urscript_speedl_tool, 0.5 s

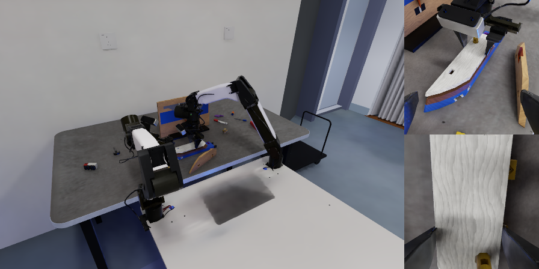R -44 619 987, 0 100 1, -51 0 86, 54. L -161 494 812, 44 49 76, 87 0 -50, 88. Camera 666, 0 49 87, 100 0 0

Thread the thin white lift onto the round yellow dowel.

speedl(in_tool([0.000, 0.000, 0.011, 0.00, 0.00, 0.00]), a=5) # right
rq_move(218) # right
speedl(in_tool([0.000, 0.000, 0.000, 0.00, 0.00, 0.00]), a=5) # left
rq_move(1) # left
